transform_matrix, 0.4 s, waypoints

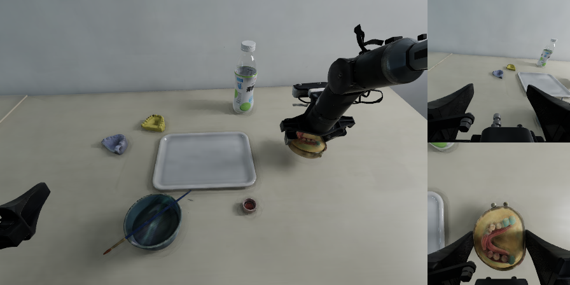R 398 -258 64, 30 1 -95, 3 -100 0, 90. L 177 292 184, 96 -7 -26, -5 -100 8, 100. Camera -7 -18 464, 71 0 -71, -2 -100 -2
right matrix: 0.953 0.034 0.300 0.398 0.033 -0.999 0.010 -0.258 0.300 0.000 -0.954 0.064; gripper: 0.090
left matrix: 0.260 -0.049 0.964 0.177 0.061 -0.996 -0.067 0.292 0.964 0.076 -0.256 0.184; gripper: 0.100

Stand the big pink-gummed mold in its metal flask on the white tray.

right matrix: 0.861 0.430 0.270 0.406 0.411 -0.903 0.127 -0.119 0.299 0.002 -0.954 0.067; gripper: 0.070
